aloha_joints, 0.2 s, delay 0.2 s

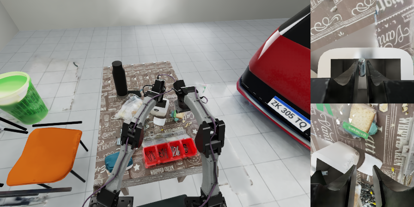R joints 14 127 123 -68 18 95, 494 -129 147, 34 -23 -91, -94 -15 -32, 25. L joints -22 156 154 -39 -7 -7, 626 -7 108, 74 -18 -64, -22 -98 1, 11. Camera -92 46 867, 66 -3 -75, 0 -100 3
[-0.384, 2.715, 2.696, -0.683, -0.114, -0.116, 0.12, 0.237, 2.215, 2.139, -1.195, 0.312, 1.653, 0.29]

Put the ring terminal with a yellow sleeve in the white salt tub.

[-0.383, 2.794, 2.762, -0.732, -0.114, -0.110, 0.27, 0.237, 2.215, 2.139, -1.195, 0.312, 1.653, 0.28]
